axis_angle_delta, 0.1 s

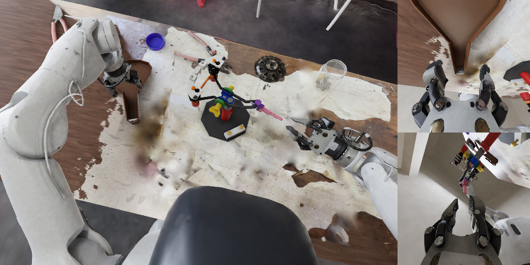R 456 -177 226, 38 92 -9, -73 24 -63, 24. L 521 369 102, -2 -5 -100, 45 -89 4, 80. Camera 159 27 868, 31 7 -95, 22 -98 0

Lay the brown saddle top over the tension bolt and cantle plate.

right gripper: 2.5
left position: 0.3 0.5 -0.5; rotation: 0.69 0.07 -0.72 1.4; gripper: 8.0
